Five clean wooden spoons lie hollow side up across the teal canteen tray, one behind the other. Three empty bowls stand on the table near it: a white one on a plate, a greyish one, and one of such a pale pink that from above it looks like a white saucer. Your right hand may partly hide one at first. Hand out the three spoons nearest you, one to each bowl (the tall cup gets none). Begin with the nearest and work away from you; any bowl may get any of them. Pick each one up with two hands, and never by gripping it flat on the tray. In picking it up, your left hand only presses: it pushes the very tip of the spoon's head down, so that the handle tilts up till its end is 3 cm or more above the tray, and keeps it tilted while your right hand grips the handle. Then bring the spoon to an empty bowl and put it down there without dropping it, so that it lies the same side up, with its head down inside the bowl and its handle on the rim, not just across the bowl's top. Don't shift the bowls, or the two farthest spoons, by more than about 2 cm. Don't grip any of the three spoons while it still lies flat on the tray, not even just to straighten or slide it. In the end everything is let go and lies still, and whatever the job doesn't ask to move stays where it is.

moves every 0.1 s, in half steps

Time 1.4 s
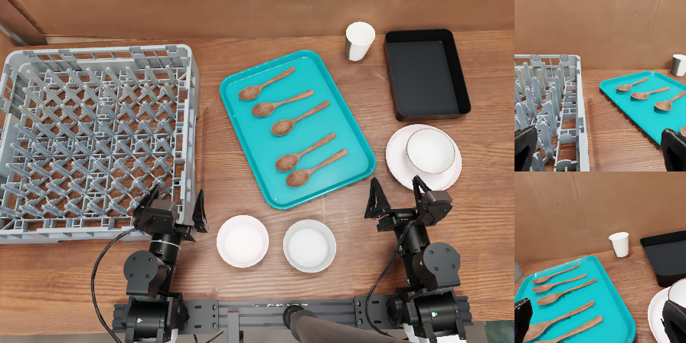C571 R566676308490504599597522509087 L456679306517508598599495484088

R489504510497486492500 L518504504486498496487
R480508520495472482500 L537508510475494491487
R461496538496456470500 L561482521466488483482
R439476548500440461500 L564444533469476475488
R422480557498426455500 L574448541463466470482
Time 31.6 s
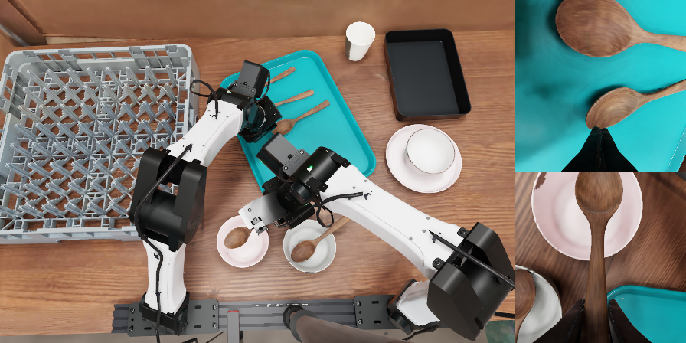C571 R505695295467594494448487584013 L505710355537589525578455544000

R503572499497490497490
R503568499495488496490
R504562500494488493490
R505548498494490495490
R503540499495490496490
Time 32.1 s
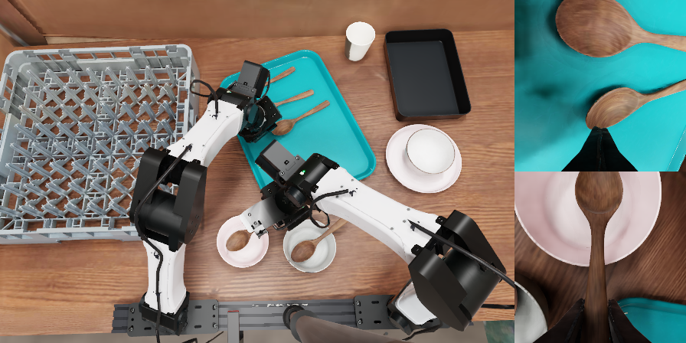C571 R504704296468594493444487582013 L505710355537589525578455544000

R504534495495492498490
R504530495495494498490
R505526494495496498490
R504522495495496498490
R505520494495496498490
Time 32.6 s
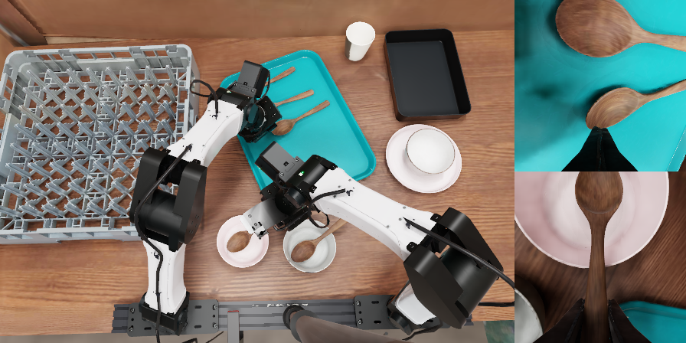C571 R504706296468594493443486581013 L505710355537589525578455544000

R505520494495496498490
R505520494495496498490
R504518495495498498490
R504518495495498498490
R504518495495498498490
R504518495495498498490
R504518495495498498490
R504518495495498498490
R503514497495498498490
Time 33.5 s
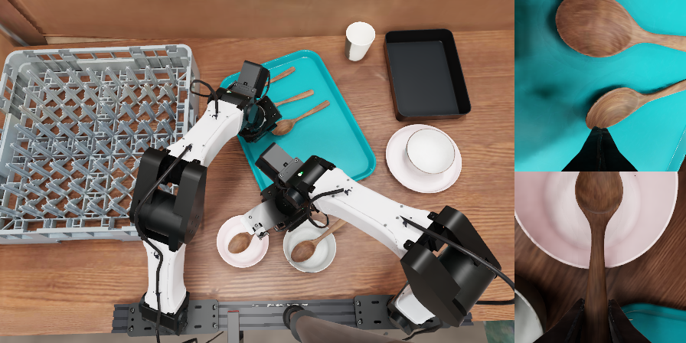C571 R505707295469595492442488581013 L505710355537589525578455544000

R501508498
hold
hold
hold
R500500500497498501533
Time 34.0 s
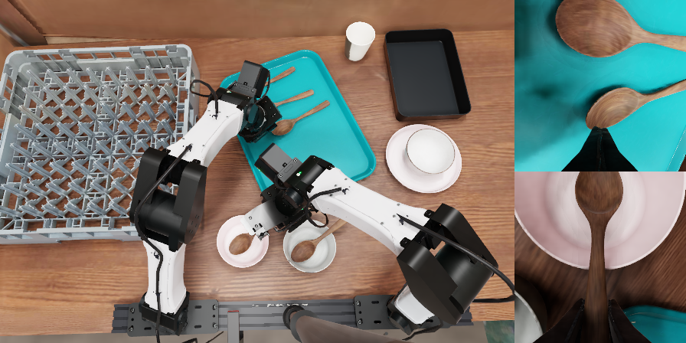C571 R505709295470595491441489580017 L505710355537589525578455544000

R500500500499498502533
R500498500499500502523
hold
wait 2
R495438517508500508500
R492378534517500516500
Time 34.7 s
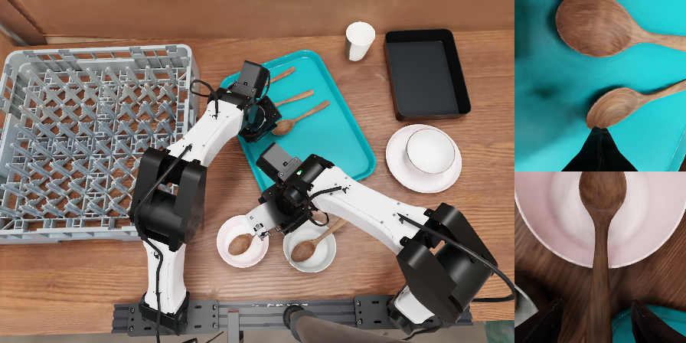C571 R505709295470595490441490580045 L505710355537589525578455544000

R504338554521500518505
R517320569524498519505
R541394599515498511505
R551468626508498501500
R559514642506498496500
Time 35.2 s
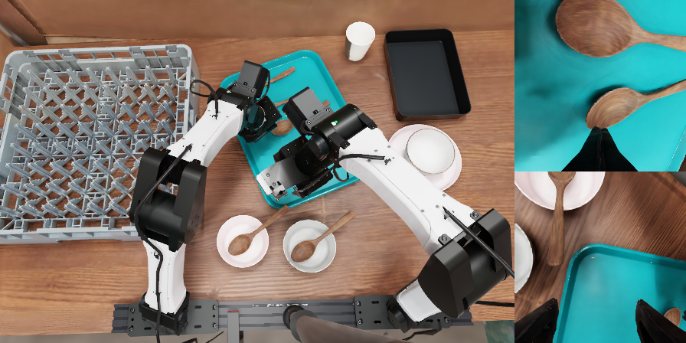C571 R514687313466594497446483583051 L505711355537589525578455544000

R563528644507496494500
R563516644512496499505
R561504648518496499505
R562508646518498499505
R563512644517500497500
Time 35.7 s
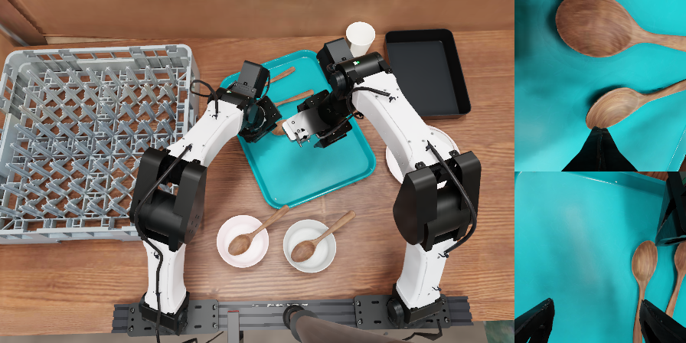C571 R528694344467594503449480584057 L505711355537589525578455544000

R552524644515502496500
R542536641515502496500
R520544616513502495506
R506546590511502494506
R495534561511504494505
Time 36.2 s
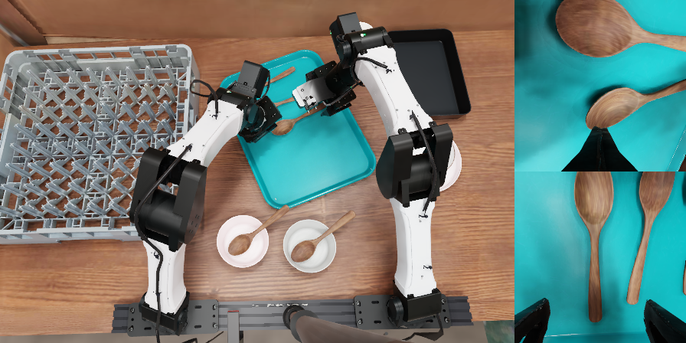C571 R534702367467594509452475584063 L505711355537589525578455544000

R491524544510504493500
R492512534509504495500
R491508529507504494500
R494506524506504496505
R494504519504502495505
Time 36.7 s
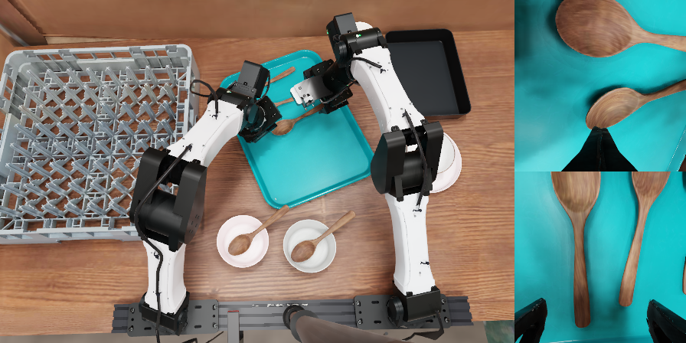C571 R533707372467594512453473584068 L505711355537589525578455544000

R496516505498502495500
R500528491492502492500
R499526488492502492500
R500522489494502493500
R499520488494502493500
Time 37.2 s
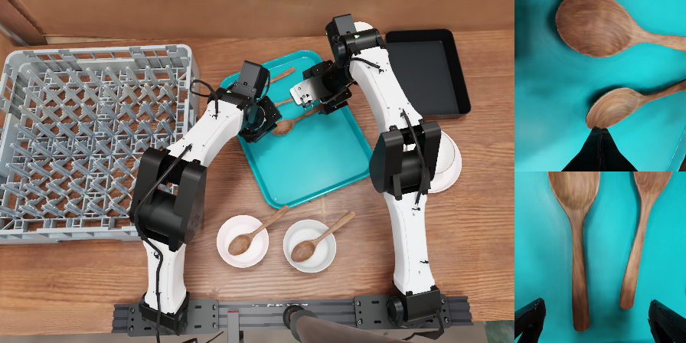C571 R533709373468594511452474584069 L505711355537589525578455544000

R499518488494502493500
R498510495496502494500
R498510495496502494500
R497510497498502495500
R496508498498502495500
R498510495496502494500
R497510497498502495500
R496508498498502495500
R498510495496502494500
R497510497498502495500
R496508498498502495500
R498508495498502495500
R497508497498502495500
R498510495496502494500
R497508497498502495500
R497508497498502495500
R497508497498502495500
R497508497498502495500
R497508497498502495500
R497508497498502495500
R497508497498502495500
R497508497498502495500
R497508497
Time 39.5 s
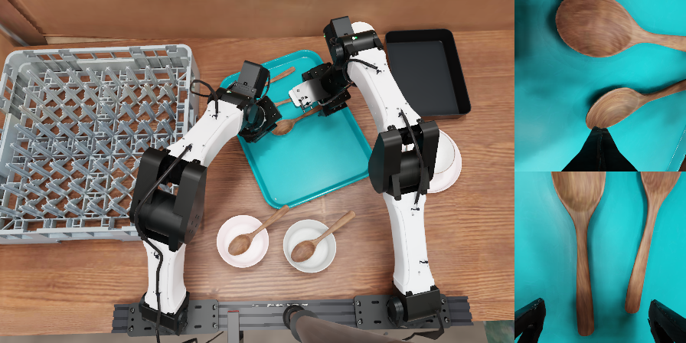C571 R533710372470595510453476585069 L505711355537589525578455544000

R499506497
R503506497
R503506499
R502506496
R501504498 L501506498
R501506498 L503514499498500499500
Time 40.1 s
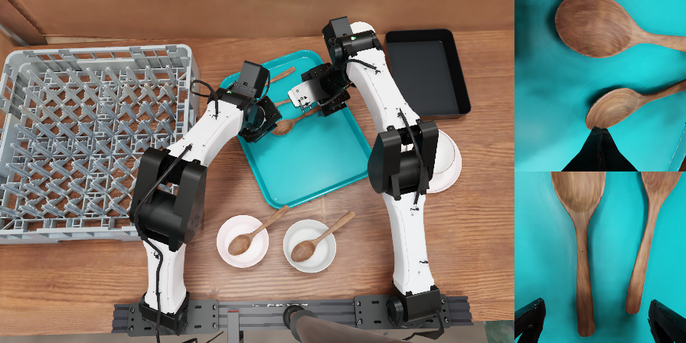C571 R533710372470595510453476585069 L505711355537589525578455544000

R503504499 L501520498496500500500
R501504498 L500526496493500501500
R501504498 L500530496493502501500
R501504498 L500528496493502501500
R501504498 L500524496493500501500
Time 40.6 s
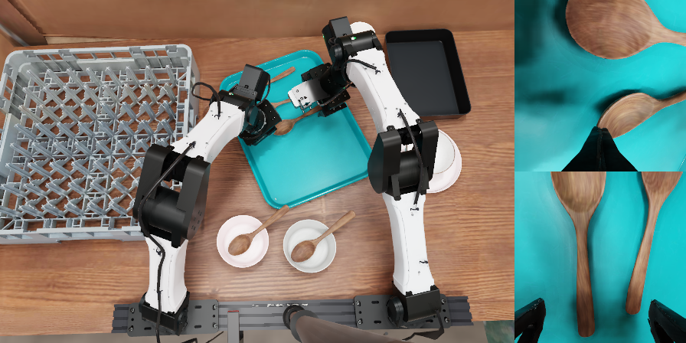C571 R533710372470595510453476585069 L505715354536590522578457546000

R501504498 L502520496
R501504498 L501516498
R501504498 L501514498
R503504499 L501512498
R501504498 L500510496
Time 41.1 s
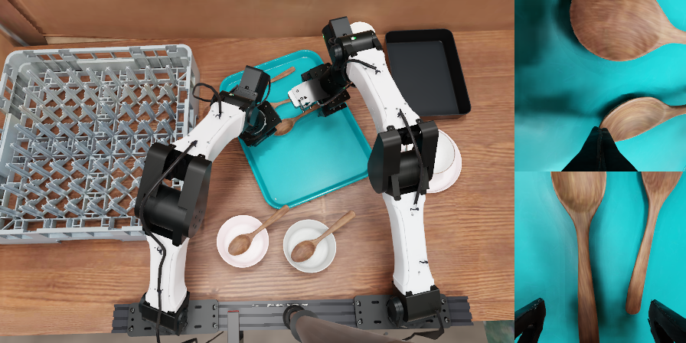C571 R533710372470595510453476585069 L505716354536591522578458546000

R501504498 L500510496
R501504498 L500510496
R501504498 L501510498
R501504498 L501510498
R501504498 L501508498
R501504498 L501508498
R501504498 L501510498
R501504498 L501510498
R501504498 L502510496
R501504498 L501508498
R501504498 L501510498
R501504498 L502510496
R501504498 L502510496
L502508496
R501504498 L500510496
R501504498 L502510496
R501504498 L502510496
R501504498 L501508498
R501504498 L501508498
R501504498 L501508498
R501504498 L501508498
R501504498 L501508498
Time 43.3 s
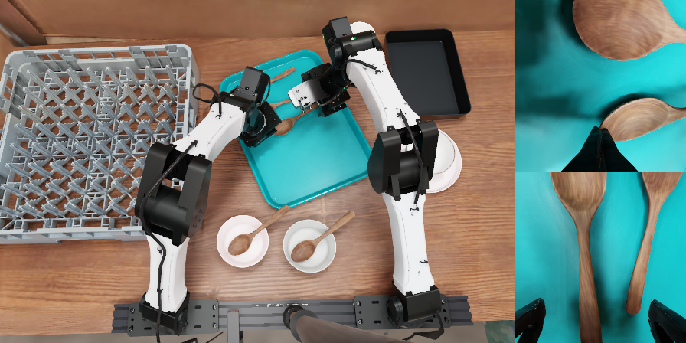C571 R533710372470595510453476585069 L505717354536591521578458546000

L501508498
L501504498
hold
hold
hold
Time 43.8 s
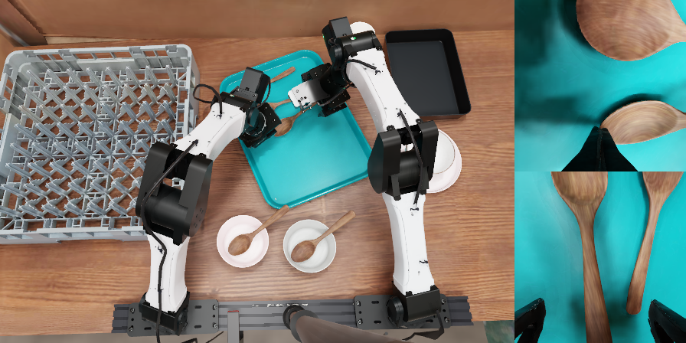C571 R533711372470595510453477585069 L505718353536591521578458546000

hold
hold
hold
hold
R501504503500500500486
R504510506500500500486
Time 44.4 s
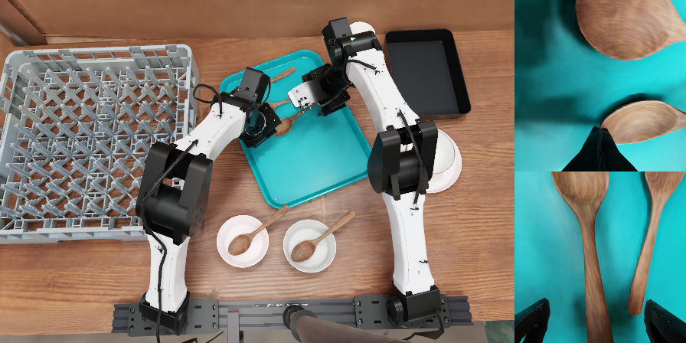C571 R533711372471595510453477585063 L505718353536591521578458546000

R505514509500500500477
R508512512502500501483
R505500513504500502460
R503490512506498501460
R502486514506498501478
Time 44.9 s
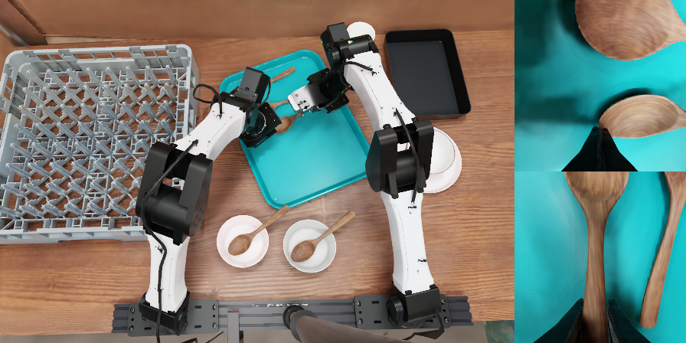C571 R534715371471596506452480586013 L505718353536591521578458546000

R501486513505498502488
R501484513507498503488
R501484513505498502488
R500486509 L503416512511500496500
R501486512506498501490 L506330527521500492500
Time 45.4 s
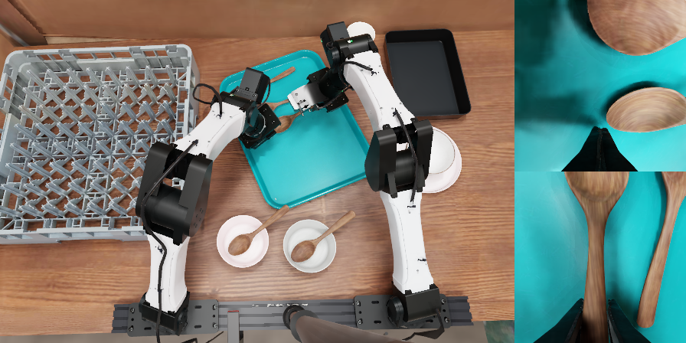C571 R533715371471596507453480586013 L505718352535592519579460547000

R504430506514498504490 L489328515521500492500
R509376500518498504490 L475346502523500493500
R518318488524500504490 L474428489508500497500
R525266489534502507490 L484506486495502502500
R557282475531510503490 L495530487492504503500
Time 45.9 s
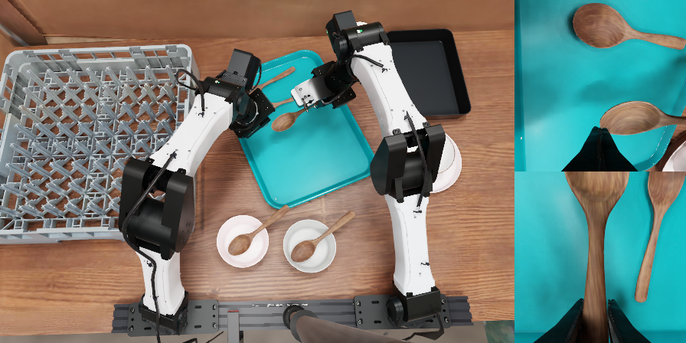C571 R535703366472596506453481586013 L501700352537590523577456547000

R589326452522518499490 L498522490494504504500
R628390434512528492490 L499512493
R646436432507534490490 L500502496
R653456437508538486490
R654456439511542485490
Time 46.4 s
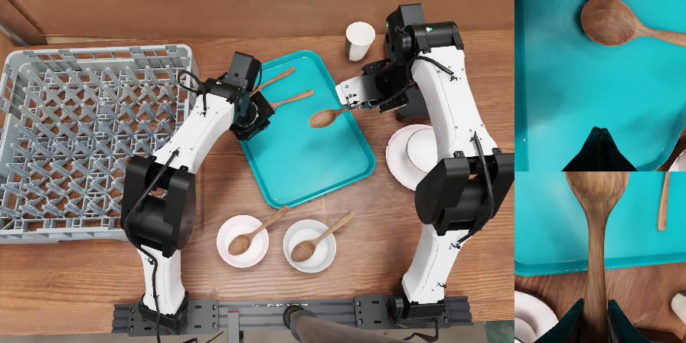C571 R558683355478596515467478592013 L501703351536591521577458548000

R653450437512544483490
R653448437514546484490
R653450437514546482490
R653454437513546482490
R651456436511546481490
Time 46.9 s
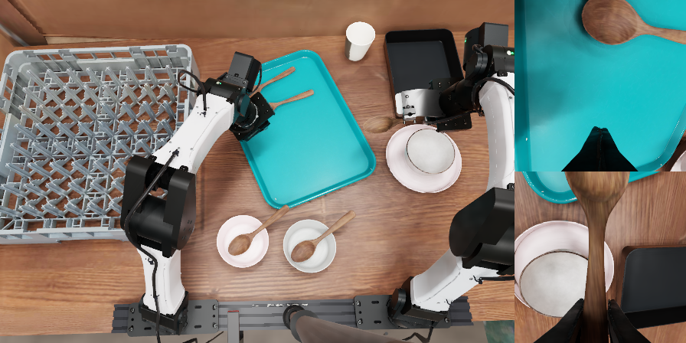C571 R592679340494597522498478598013 L501703351536591520578459547000

R651456436511544481490
R647464436511542481490
R642468436511538481490
R608486449510532483490
R578500462507526484490
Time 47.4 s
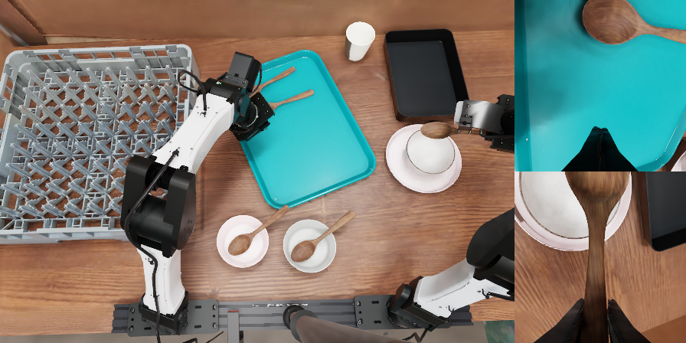C571 R619678330510597523523475594013 L501703351536591520578459547000

R539504476506516487490
R521500483507512490490
R514490489508508492490
R511482490510506493490
R511496494504504495490
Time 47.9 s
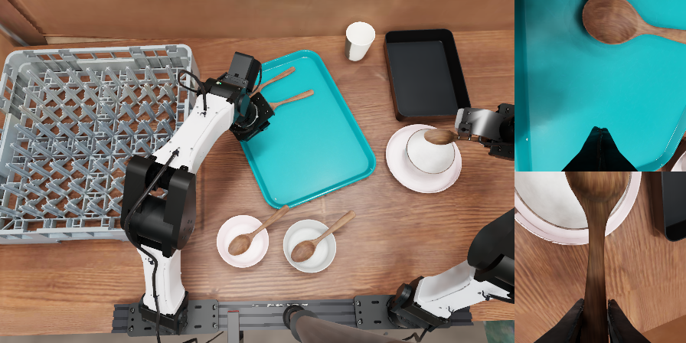C571 R622684328512597521527476593013 L501703351536591520578459547000

R511514494498504499490
R513510495
R512508497
R511502496
R511498496
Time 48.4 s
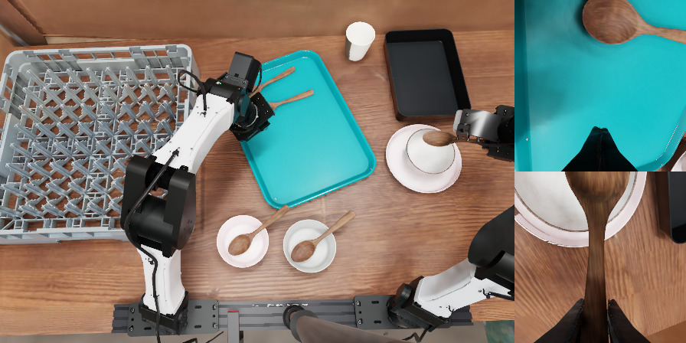C571 R622685328512597520528478593013 L501703351536591520578459547000

R511496496
R511496496
R511496496
R511496496
R511496496
R509496495
R506496496
R503494499
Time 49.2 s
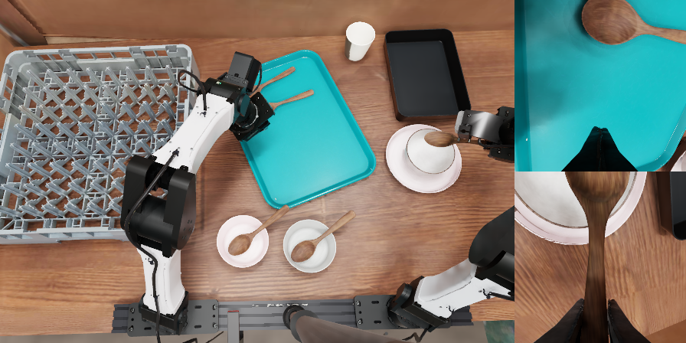C571 R623686328512597520529477593013 L501703351536591520578459547000

R502492501
R500492500
R500492500
R500492500
R500492500
R500492500
R500492500
R500492500
R500492500
R500492500
R500492500
R500492500
R500494500
R500494500
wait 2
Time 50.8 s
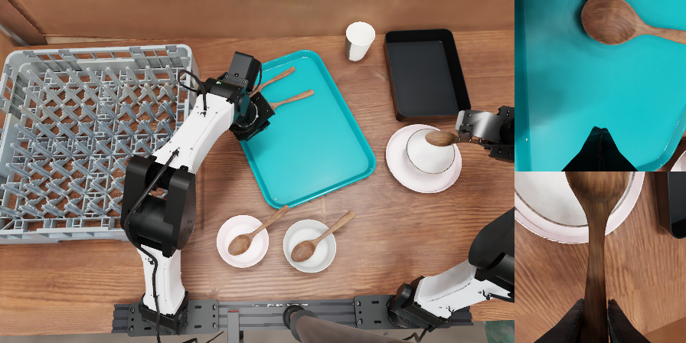C571 R623685328513597521529476593013 L501703351536591520578459547000

hold
R494518493
R489536486
R488558484496498500490
R490570489493498501490
R494566495493498501490
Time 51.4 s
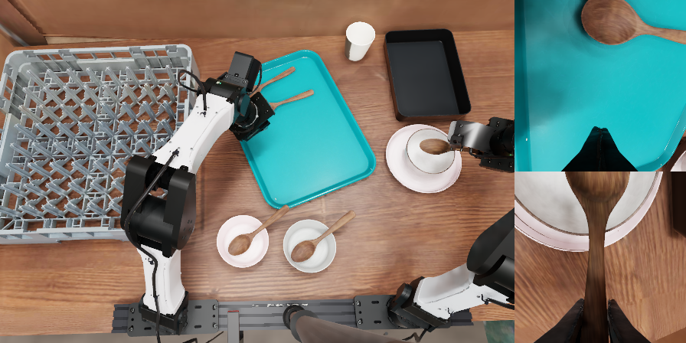C571 R622693326514597521528475593013 L501703351536591520578459547000

R493562497492498503490
R494552499492496503490
R493550501490496502490
R493548501489496504490
R492546499489496504490
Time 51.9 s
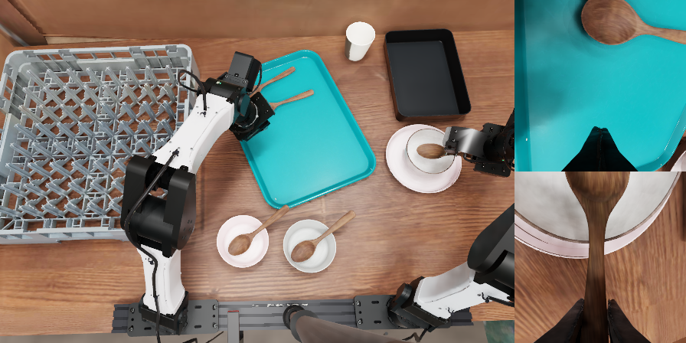C571 R623699326515597521528476593013 L501703351536591520578459547000

R492540499491496505490
R491536500492496503490
R493532501492496503490
R491530500492496503490
R491528500491496505490
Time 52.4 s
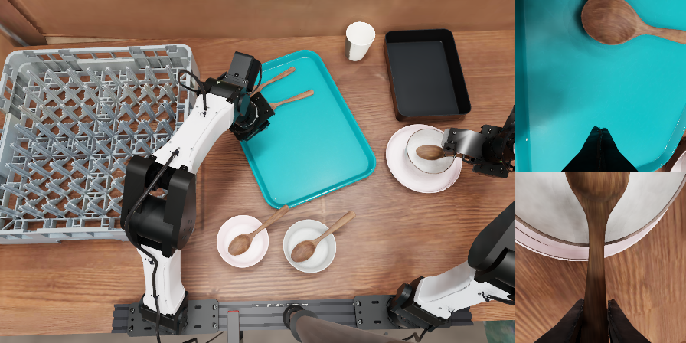C571 R623701326515597521528476593013 L501703351536591520578459547000

R491528500491496505490
R491528500494496504490
R491526500494496504490
R491526500494496504490
R491522500492496503490
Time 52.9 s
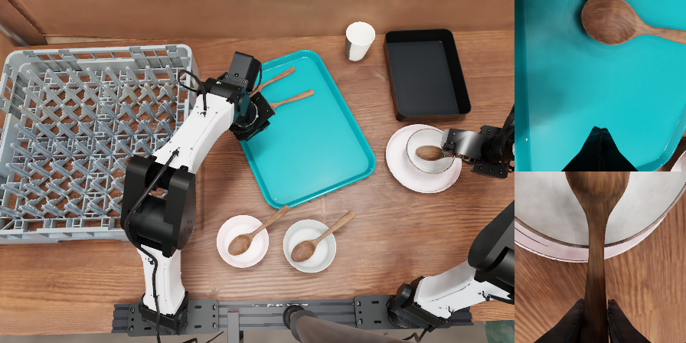C571 R623701326515597520528476593013 L501703351536591520578459547000

R491522500492496503490
R491522500494496504490
R491522500494496504490
R491522500494496504490
R491522500494496504490
R491522500494496504490
R491522500492496503490
R491522500492496503490
R491522500492496503490
R491522500494496504490
R491522500494496504490
R491520500494496504490
R491518500494496504490
R493518501494498504490
R493516501495496502490
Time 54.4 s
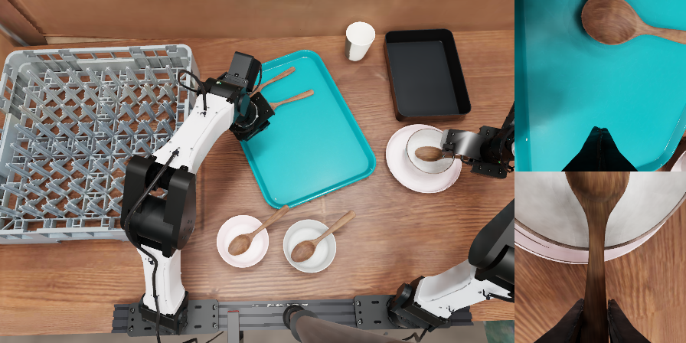C571 R623702325514597519529477593013 L501703351536591520578459547000

R493516501495496502490
R493514501495498502490
R492514503497496503490
R490518502494496504490
R488520503494494504490
R486522502493494506490
R486522502493494506490
R488522501493496506490
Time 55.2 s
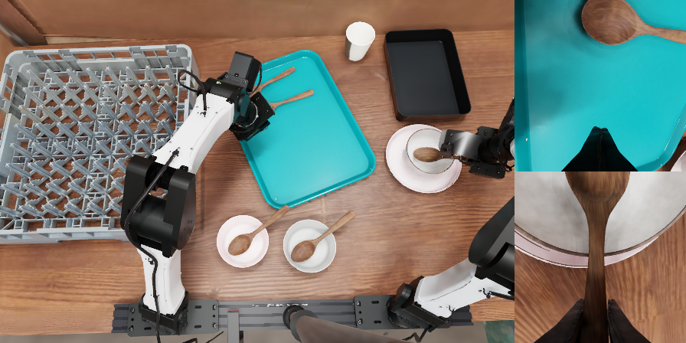C571 R622703326514597518528478594013 L501703351536591520578459547000

R490522502492496503490
R490518502494496504490
R490516502494496504490
R497506501497498501490
R503498499500500500490
